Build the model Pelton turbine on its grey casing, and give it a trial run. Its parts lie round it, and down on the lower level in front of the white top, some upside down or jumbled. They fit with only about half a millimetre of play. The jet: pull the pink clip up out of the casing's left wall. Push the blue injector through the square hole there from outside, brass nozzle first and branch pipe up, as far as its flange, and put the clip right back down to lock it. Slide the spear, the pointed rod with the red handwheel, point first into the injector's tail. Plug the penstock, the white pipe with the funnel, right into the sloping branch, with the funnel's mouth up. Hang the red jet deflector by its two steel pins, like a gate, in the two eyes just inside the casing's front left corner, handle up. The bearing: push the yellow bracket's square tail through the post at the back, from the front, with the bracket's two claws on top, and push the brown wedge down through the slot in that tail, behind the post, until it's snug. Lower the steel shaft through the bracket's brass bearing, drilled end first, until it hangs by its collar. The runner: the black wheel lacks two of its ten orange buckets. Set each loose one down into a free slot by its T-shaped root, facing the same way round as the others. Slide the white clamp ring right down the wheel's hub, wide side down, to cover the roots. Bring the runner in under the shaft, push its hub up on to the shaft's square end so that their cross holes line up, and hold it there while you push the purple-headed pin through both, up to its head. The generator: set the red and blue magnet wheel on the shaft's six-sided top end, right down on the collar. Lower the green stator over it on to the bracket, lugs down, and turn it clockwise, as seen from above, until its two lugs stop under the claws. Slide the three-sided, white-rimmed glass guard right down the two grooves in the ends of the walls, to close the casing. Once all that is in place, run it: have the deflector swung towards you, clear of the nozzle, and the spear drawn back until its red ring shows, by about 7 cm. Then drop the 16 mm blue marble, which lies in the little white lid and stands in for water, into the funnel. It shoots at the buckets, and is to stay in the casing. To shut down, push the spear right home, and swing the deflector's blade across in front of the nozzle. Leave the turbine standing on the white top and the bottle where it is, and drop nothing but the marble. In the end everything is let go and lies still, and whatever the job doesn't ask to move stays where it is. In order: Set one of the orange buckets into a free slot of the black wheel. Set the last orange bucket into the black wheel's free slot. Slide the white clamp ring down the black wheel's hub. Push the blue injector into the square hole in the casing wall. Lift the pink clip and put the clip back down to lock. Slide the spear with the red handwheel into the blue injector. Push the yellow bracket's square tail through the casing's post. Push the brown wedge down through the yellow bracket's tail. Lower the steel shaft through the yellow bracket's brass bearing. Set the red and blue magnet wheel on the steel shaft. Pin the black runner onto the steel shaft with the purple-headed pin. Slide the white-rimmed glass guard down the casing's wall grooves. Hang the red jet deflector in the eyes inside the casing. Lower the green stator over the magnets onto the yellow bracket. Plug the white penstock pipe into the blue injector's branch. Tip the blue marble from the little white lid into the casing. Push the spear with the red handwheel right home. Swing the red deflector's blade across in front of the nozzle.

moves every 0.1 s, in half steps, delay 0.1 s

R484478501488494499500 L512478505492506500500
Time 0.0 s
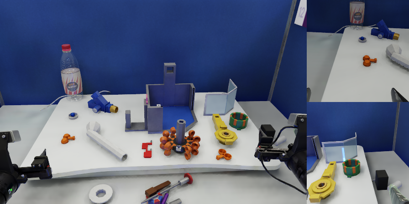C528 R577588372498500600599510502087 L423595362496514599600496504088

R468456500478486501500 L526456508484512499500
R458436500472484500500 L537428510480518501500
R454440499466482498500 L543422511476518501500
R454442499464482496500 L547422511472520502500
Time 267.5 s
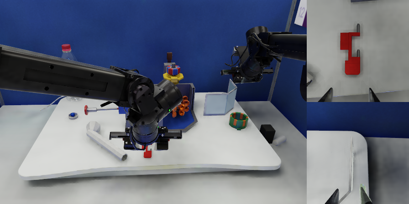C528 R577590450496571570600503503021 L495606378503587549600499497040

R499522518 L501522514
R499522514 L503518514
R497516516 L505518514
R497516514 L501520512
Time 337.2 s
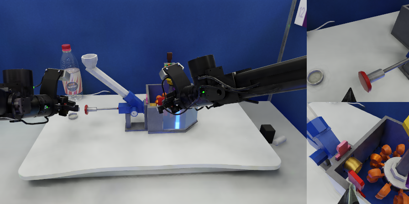C528 R508588408442549565576503565000 L438591413541541581590494457000

L503522510510508503500
L504520506508508502500
L504514504506506500500
L508510502
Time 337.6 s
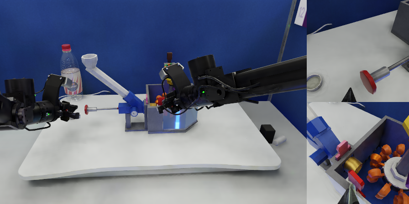C528 R508588408442549565576503565000 L439594415544537582588498453000

L514508501
L516510501500502500500
L518512501
L510510501500500500500
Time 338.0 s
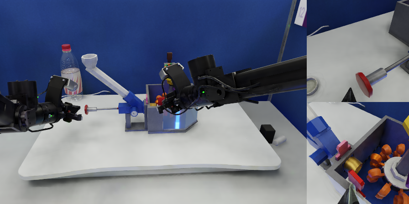C528 R508589408442549565576503565000 L441595415546535582587500451000

L504508500
L502506500
L502506500
L502508500
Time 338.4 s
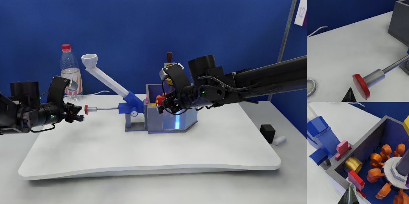C528 R508589408442549565576503565000 L442595415546535582587500451000

L500508500
L500506498
hold
hold
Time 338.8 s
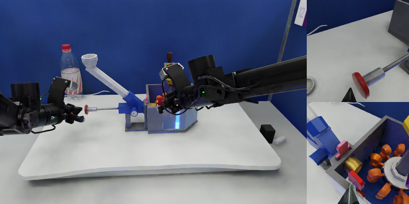C528 R508589408442549565576503565000 L442596415546535582587500451000

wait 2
L508500500
L516500503
L520500503
L520500503
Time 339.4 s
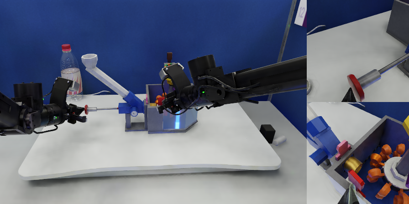C528 R508589408442549565576503565000 L444596415546535582587500451000

L530500502
L542500500
L546500503
L542500502
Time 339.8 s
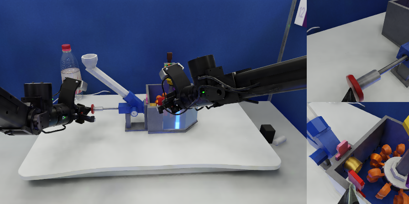C528 R508589408442549565576503565000 L450597416546535582587500451000

L526498504
L522494503
L522494505
L524494503
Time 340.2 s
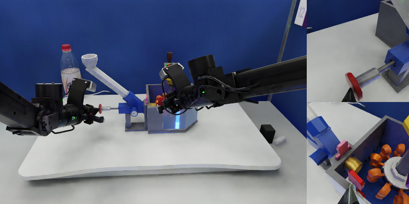C528 R508589408442549565576503565000 L456597416546536581587500451000

L518494505
L516496505
L514496505
L512494503
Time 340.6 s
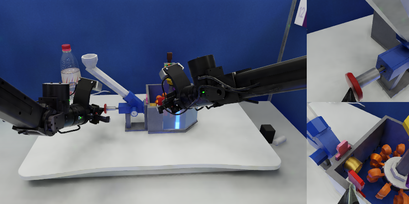C528 R508589408442549565576503565000 L460597416546536581587500451000

L514494503
L512494503
L510494503502502498500
L504494502
